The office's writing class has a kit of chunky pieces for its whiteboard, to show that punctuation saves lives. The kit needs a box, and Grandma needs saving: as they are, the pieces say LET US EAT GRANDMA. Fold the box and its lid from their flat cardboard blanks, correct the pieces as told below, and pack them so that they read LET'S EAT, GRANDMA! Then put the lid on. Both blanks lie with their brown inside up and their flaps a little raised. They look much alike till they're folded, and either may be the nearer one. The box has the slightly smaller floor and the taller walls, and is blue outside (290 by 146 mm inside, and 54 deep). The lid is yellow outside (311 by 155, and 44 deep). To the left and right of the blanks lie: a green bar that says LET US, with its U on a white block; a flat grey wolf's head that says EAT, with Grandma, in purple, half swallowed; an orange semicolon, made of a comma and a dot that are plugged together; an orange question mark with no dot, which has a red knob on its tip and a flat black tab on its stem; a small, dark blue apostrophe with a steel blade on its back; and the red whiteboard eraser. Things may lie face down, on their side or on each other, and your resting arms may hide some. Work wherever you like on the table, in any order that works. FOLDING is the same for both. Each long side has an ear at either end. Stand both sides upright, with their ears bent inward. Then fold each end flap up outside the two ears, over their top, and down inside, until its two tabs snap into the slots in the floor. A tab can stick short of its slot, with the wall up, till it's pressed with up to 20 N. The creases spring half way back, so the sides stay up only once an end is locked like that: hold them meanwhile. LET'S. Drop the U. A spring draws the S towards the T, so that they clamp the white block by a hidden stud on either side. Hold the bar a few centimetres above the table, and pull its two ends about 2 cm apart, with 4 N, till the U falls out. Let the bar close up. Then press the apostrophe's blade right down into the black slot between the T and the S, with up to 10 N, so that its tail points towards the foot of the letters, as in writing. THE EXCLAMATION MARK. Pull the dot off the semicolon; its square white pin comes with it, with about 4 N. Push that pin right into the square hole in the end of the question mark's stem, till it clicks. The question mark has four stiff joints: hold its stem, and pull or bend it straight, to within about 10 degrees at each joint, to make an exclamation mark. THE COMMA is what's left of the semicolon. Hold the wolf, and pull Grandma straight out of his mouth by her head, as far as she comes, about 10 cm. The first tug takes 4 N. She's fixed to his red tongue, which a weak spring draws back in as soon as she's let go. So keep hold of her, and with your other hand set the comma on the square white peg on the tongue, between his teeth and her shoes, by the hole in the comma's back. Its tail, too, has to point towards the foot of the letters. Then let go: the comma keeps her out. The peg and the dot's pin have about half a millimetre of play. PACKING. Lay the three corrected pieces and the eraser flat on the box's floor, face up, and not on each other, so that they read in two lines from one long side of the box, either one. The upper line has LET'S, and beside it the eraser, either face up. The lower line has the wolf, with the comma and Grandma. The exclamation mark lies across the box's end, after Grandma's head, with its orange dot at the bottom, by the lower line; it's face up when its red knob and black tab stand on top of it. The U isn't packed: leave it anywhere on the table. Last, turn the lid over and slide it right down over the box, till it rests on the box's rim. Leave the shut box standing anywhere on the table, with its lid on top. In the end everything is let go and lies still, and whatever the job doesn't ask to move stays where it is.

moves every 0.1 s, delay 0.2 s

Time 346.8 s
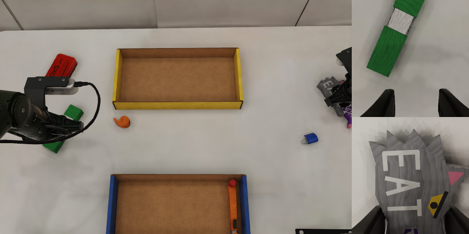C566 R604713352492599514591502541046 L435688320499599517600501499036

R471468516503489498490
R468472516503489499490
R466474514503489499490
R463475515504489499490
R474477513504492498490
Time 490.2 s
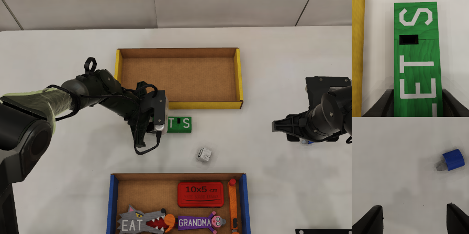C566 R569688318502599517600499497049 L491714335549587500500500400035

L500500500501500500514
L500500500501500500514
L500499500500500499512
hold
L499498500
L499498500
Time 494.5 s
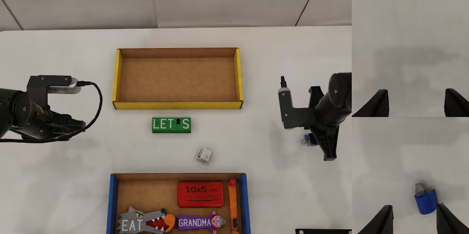C566 R579701321501600500486500599031 L435687321500599517600501499047

R498501505500497501500 L500503498
R498501504 L500503499
R498501504 L500503500
R498501504 L500503500
R498501504 L500503500
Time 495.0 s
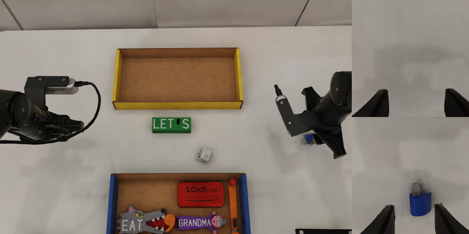C566 R579702322500600500474500597031 L435687320500599516600501499047

R498501503 L500503500
R498501503 L500503500
R498500503 L500502500
R498500503
R498501503
R498501503
R498500503
R498501503
R498501503
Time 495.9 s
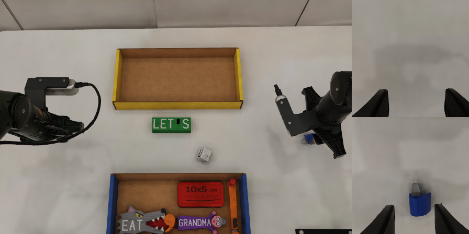C566 R579702322500600500474500597031 L435687320500599517600501499047

R498501503
R498501503
R498501503
R498500503
R498500502
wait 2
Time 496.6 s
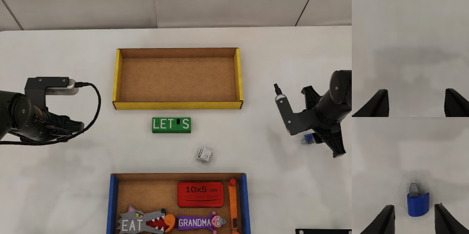C566 R579702323500600500474500597031 L435687320500599517600501499047

hold
R498511499
R498520499499499501500
R498522499
R498522496
R499519495
R499517495
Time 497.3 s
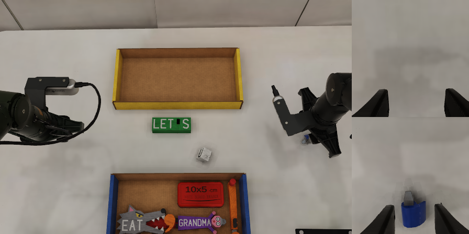C566 R579708324499600500474500597031 L435687320500599517600501499047

R499515495
R499513495
R499512494
R500509494
R500509494
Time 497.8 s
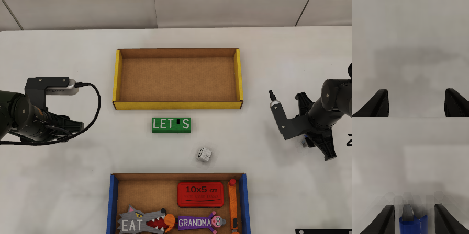C566 R579713324499600500474499597031 L435687320500599517600501499047

R500510494
R499508494
R500506494
R500503494
R500503494
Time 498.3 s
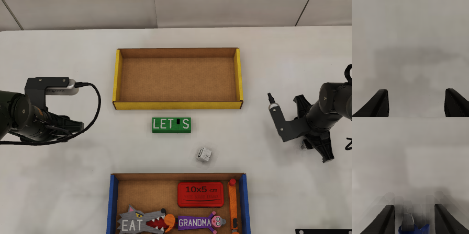C566 R579715324499600501474499597031 L435687320500599517600501499047

R500503494
R500503494
R500503494
R500502494
R500502495
R500501497
R500501498
